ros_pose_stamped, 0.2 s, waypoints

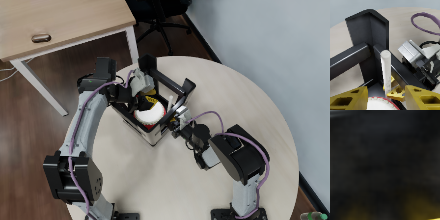R 384 5 118, 77 64 -4, 63 -77 -8, 13. L 377 58 269, 16 -86 -48, -98 -18 -2, 34. Camera -34 17 889, 50 0 -87, -4 -100 -2
right_pose: {position: {x: 0.3840, y: 0.0045, z: 0.1184}, orientation: {x: -0.688, y: -0.217, z: -0.641, w: 0.262}}
right_gripper: {position: 0.0128}
left_pose: {position: {x: 0.3773, y: 0.0582, z: 0.2691}, orientation: {x: 0.655, y: -0.556, z: 0.398, w: 0.321}}
left_gripper: {position: 0.0336}

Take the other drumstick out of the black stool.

right_pose: {position: {x: 0.3848, y: 0.0054, z: 0.1213}, orientation: {x: -0.684, y: -0.217, z: -0.645, w: 0.264}}
right_gripper: {position: 0.0000}
left_pose: {position: {x: 0.3788, y: 0.0540, z: 0.2582}, orientation: {x: 0.659, y: -0.548, z: 0.393, w: 0.334}}
left_gripper: {position: 0.0338}
